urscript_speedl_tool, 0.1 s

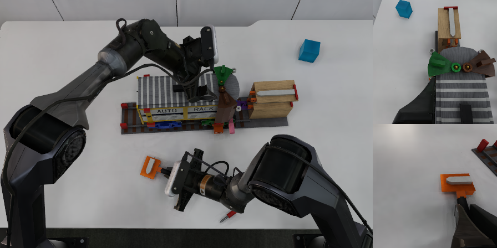R -49 824 193, -71 61 36, 33 -16 93, 13. L 52 641 383, 64 77 4, 7 0 -100, 89. Camera 845, -1 92 38, 100 1 0

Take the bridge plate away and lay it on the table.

speedl(in_tool([0.014, 0.009, -0.003, -0.01, 0.06, 0.00]), a=5) # right
rq_move(255) # right
speedl(in_tool([-0.002, 0.007, 0.025, -0.02, -0.02, 0.00]), a=5) # left
rq_move(25) # left
